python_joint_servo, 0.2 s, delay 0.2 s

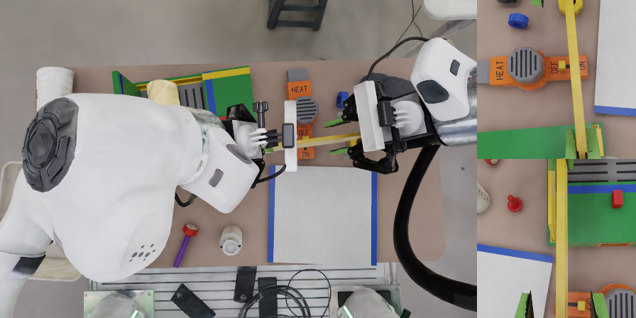R joints 10 -4 1 -98 32 96 -88, 512 -170 353, -7 54 -84, 99 13 1, 45. L joints -15 2 -21 -96 -26 120 58, 498 -46 351, 7 -55 -83, -99 -11 -1, 7. Camera 451 -5 845, 6 1 -100, -2 -100 -1
right.servo_j([0.178, -0.068, 0.010, -1.715, 0.554, 1.681, -1.542])
right.gripper.move(0.045)
left.servo_j([-0.257, 0.034, -0.359, -1.672, -0.453, 2.086, 1.008])
left.gripper.move(0.007)

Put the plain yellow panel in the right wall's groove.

right.gripper.move(0.050)
left.servo_j([-0.251, 0.046, -0.348, -1.641, -0.452, 2.062, 1.016])
left.gripper.move(0.000)
